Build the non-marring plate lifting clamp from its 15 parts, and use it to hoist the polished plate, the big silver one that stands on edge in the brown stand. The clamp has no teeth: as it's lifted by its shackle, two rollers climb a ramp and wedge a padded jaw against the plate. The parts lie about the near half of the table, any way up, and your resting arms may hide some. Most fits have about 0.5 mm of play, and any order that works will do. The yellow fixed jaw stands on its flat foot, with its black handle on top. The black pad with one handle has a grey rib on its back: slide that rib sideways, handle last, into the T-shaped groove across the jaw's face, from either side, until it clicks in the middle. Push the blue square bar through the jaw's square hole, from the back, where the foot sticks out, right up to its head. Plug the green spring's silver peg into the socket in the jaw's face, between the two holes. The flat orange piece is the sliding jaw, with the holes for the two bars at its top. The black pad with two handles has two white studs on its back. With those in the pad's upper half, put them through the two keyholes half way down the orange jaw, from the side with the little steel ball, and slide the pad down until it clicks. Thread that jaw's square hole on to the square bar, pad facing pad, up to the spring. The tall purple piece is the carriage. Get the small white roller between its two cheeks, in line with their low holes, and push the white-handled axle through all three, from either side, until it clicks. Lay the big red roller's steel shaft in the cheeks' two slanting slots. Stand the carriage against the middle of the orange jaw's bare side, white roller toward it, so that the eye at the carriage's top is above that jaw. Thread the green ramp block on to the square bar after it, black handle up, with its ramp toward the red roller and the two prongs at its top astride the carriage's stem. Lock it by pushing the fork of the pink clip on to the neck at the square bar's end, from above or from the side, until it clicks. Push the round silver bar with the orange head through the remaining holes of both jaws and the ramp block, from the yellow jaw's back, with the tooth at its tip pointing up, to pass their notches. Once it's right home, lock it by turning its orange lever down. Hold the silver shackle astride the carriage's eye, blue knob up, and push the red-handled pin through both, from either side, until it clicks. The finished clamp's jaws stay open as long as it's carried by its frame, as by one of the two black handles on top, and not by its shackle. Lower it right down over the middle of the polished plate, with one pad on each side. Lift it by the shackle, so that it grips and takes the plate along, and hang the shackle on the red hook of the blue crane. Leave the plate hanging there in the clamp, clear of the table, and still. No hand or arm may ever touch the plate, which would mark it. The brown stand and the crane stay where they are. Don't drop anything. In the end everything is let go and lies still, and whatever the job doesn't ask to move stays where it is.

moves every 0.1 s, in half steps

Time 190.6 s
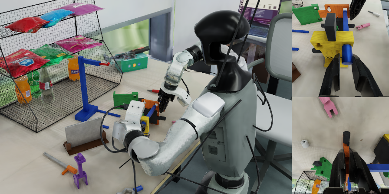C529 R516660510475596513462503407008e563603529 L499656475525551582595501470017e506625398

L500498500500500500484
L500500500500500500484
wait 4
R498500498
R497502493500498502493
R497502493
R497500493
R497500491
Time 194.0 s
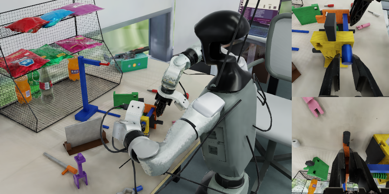C529 R513660503475596514462504407008e557605527 L499657475525551582595501470017e506625398

R497498481
R495498479
R495498481
R494498483
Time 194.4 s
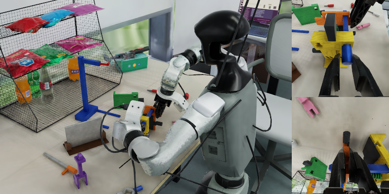C529 R513660500475596514463504407008e555605526 L499657475525551582595501470017e506625398

R495498481
R496498483
R496498483
R495498481
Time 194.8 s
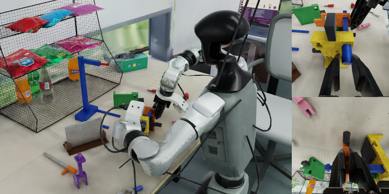C529 R512660498475596514462504407008e554606526 L499657475525551582595501470017e506625398

R495498481
R495498481
R494498483
R496498483
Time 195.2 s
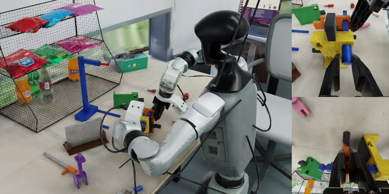C529 R511660496475596514463504407008e552606524 L499657475525551582595501470017e506625398

R494498483e489488492
R495498481e487488490
R496498485
R496498485
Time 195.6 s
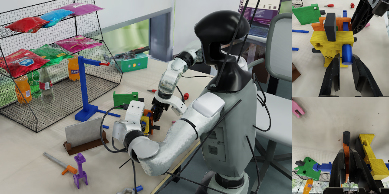C529 R510660494475596513463503407008e550605523 L499657475525551582595501470017e506625398

R496498483
R496498485
R498498490
R497498491
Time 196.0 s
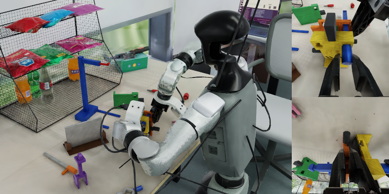C529 R510660492475596513462503407008e548605522 L499657475525551582595501470017e506625398

R498498490
R498498490e491486493
R498498490e493486493
R499500490
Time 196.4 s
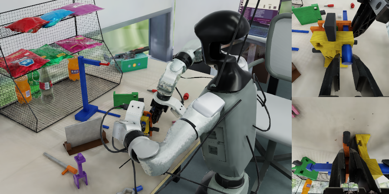C529 R509660491475596513462503407008e547604521 L499657475525551582595501470017e506625398

R499498490
R501498494
R501498494
R501498494
R501498494
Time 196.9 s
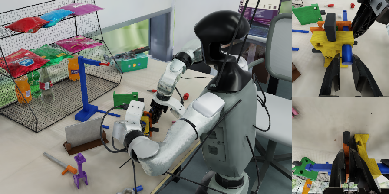C529 R509660491475596513462503408008e547604521 L499657475525551582595501470017e506625398

R501498494
R501498496
R501500496
hold
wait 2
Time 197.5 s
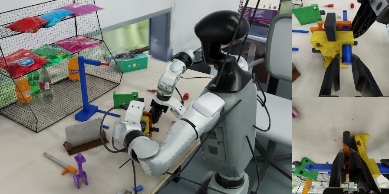C529 R509660490476596513462503408008e547604521 L499657475525551582595501470017e506625398

R498500498500498502514 L500500502500500500518
R498500498500498502513 L500500502500500500518
R500500502502500500510 L500498500500500500514
R497498510
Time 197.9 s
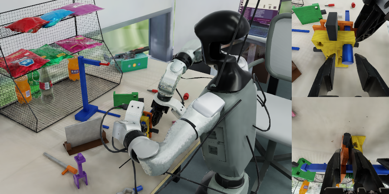C529 R510660489475596511465502407020e547604521 L498657475524552582596501471033e506625398

R497498508
R497500506
R499500504
R506474501 L493486479
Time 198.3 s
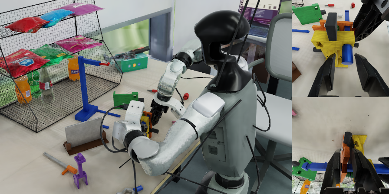C529 R509659490475596512463502407020e547603521 L498657474524552582596501471033e506625398

R515448496 L484472455
R521448493486502496500 L472444457513498496500
R526462492475502492500 L467426475527494492500
R519480495477502493500 L473440490525494494500
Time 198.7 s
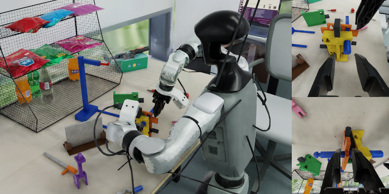C529 R512651490476597507461497408020e551599523 L494649468524546585596500473033e508620394

R517494492471502492530 L469444491529490492537
R517502494463506490530 L463444488536486491537
R518502503455510489518 L451436479542478492523
R517502496453508489500 L443430473543476496506
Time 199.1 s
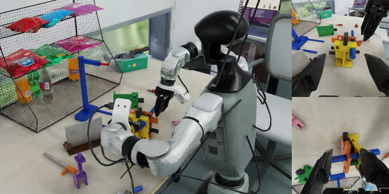C529 R514651491481597488456480412049e557601527 L489641465518528594598499481069e511620391

R513500496469504493500 L457444479530482500500
R511500496472504496500 L455448473521480505500
R510500498470504496500 L453452465515476506500
R512502500468506495500 L446448458513472508500
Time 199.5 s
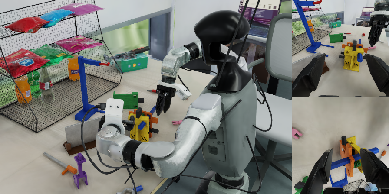C529 R516652491483594472452467419050e562603529 L482635459506517598600502494070e513618389

R512500498466508495500 L442448453508470513500
R514500498464508495500 L441450447502466514500
R512498498468508495500 L447456452500470514500
R512496500466508497500 L449458448498468512500
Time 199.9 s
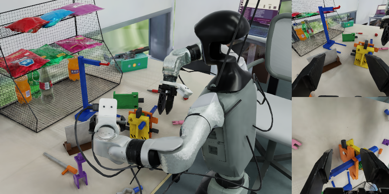C529 R518653492483588456447455428050e566605530 L474629450487519597599507511070e517612386

R514496498462510496500 L449462438494466511500
R512498498468510497500 L458476443493470505500
R510496498468510499500 L462482442490470502500
R512496500464512499500 L464498432486466498500
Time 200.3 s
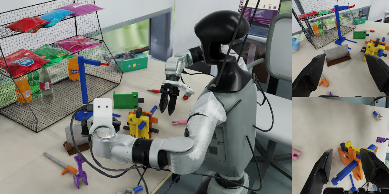C529 R520653492481579442442443441050e569607531 L467627440470524592595510528070e522611383

R510496499468510497500 L471504439489472494500
R510494499468510499500 L475508440489474492500
R512492500464514499500 L478520432488470486500
R512494500468512499500 L483522439488474488500
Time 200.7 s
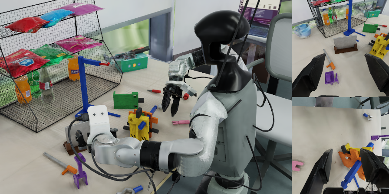C529 R523654493478568430437435457050e573610531 L464630430458533584590507542070e526610381

R508492499468512499500 L485526439488474488500
R510492499465514501500 L486536433486472484500
R510494501470514500500 L487536435486474484500
R512492502468516499500 L486546443486478486500
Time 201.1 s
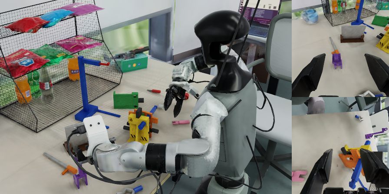C529 R525654493472556422434430473050e575613531 L463635421451543576585503553070e528610381

R512490502464518499500 L484558447486478486500
R510492501470514500500 L488552460490482488500
R510490503469516502500 L494530475493490493500
R512492504464520501500 L498512488496494497500
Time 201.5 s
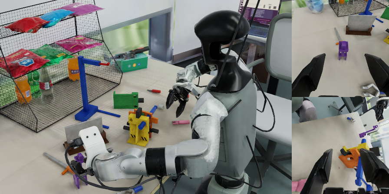C529 R527654494465542416432427492050e578616531 L461642416448550569580501559070e528610381

R518492503458526498500 L498506490
R516490504458526498500 L499504492
R518490503458528498500 L499504492
R518490505458528498500 L499504492
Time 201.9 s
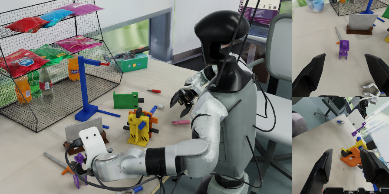C529 R530654494452523415431430520050e583620530 L461642415448550569580501560070e528610381

R519490505460530498500 L497502493
R517490507462530496500 L499500494
R519492505462532494500 L499500496
R522492503462532494500
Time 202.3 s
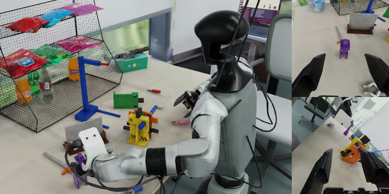C529 R533654495437506423436440547050e589623528 L461642415447551568580501561070e528610381

R522492503464534495500
R524492504466532495500
R524494504469534491500
R526496504469534491500e550502477
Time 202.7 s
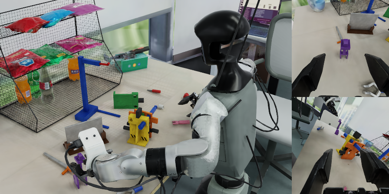C529 R537653496422495437446453570050e596624525 L461642415447551568579502561070e528610381

R526498502469534489500e550500477
R523496506471536492500
R521494507473538490500
R525500506473538488500
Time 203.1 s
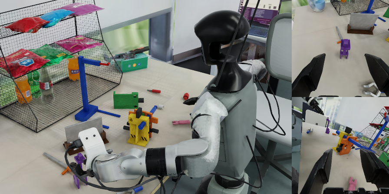C529 R541652497409491458463469587050e604624521 L461642415447551568579502561070e528610381

R528502502473536488500
R528504504473536488500
R530506504474538486500
R530506504474538484500
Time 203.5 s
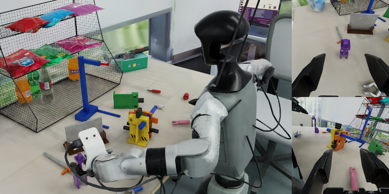C529 R545653500402493482483483597050e609622518 L461642415447551568579502561070e528610381

R532508505476538484500
R531508507476538484500
R533510507476538484500
R531510507474538482500
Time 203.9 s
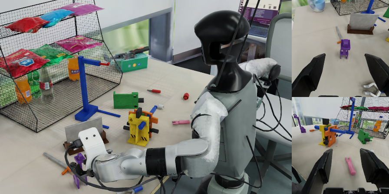C529 R549654502400500506506494600050e613620515 L461642415447551568579501561070e528610381

R533512509474538482500
R533514511474540482500
R534516515473542480500
R534518513473542480500
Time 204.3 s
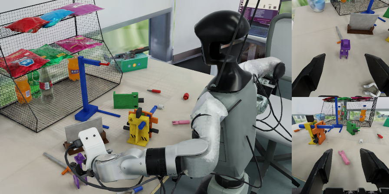C529 R553655506405510529529504596050e616618512 L461642415447551568579501561070e528610381

R536520515473540478500
R536522514473540476500
R538522514471540476500
R538524514472540474500
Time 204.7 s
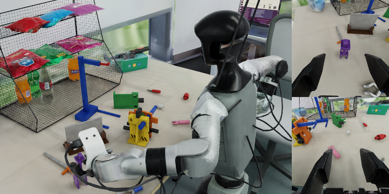C529 R557657511416523548551510585050e617616511 L461642415447551568579501561070e528610381

R540524516472540474500
R540526516472540472500e509482493
R542528516472538472500e507480495
R542526518474538472500
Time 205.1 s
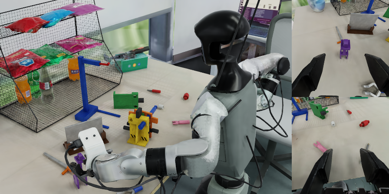C529 R562660516433541562571511570050e617614511 L461642415447551568579501561070e528610381

R538526518476536472500
R536526514476532472500
R533522507479526477500
R528522502483520481500
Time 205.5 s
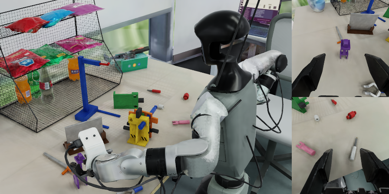C529 R566663521449553568582507556050e616612513 L461642415447551568579501561070e528610381

R525522498484516485500
R523520497486512486500
R523520495486510486500
R521520495488510488500
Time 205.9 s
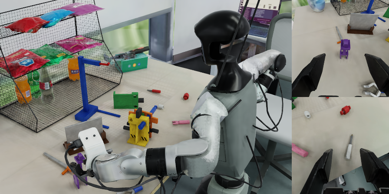C529 R568665523457559568586505551050e615612514 L461642415447551568579501561070e528610381

R521520495488512488500
R520516491489508490500
R518512489489506492500
R514508486491502495500
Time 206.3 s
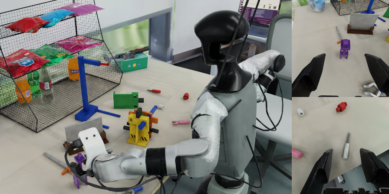C529 R569667524461561569588503547050e615612514 L461642415447551568579501561070e528610381

R512506486493502495500
R512506486493502495500
R513506484493502495500
R510506487492502497500
